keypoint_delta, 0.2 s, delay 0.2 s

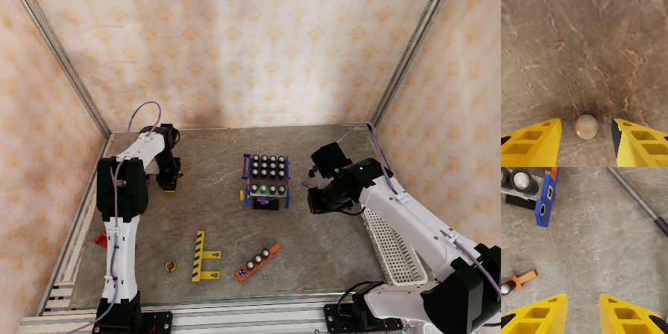R 208 652 386, -5 95 30, 98 -1 19, 24. L -272 816 572, 0 100 -1, 2 1 100, 41. Camera 833, 1 78 62, 100 -2 0

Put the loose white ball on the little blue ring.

R500500500505500501496500499 L501502499500500507500501498
